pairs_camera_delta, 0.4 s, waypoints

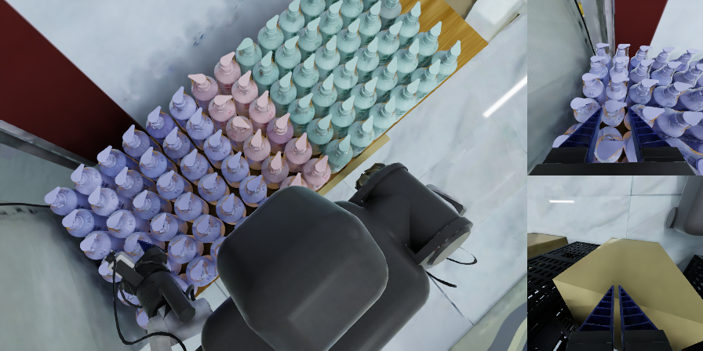R 369 -6 1370, 10 -14 99, -69 71 17, 11. L -332 189 952, -61 -42 67, 66 -74 13, 50. Camera 1230, 0 -17 -99

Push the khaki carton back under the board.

R: position x=+28 y=+21 z=-69 rotation rx=+0.0 ry=+0.1 rz=-0.6 grip=+45 | L: position x=-1 y=+0 z=-1 grip=+1
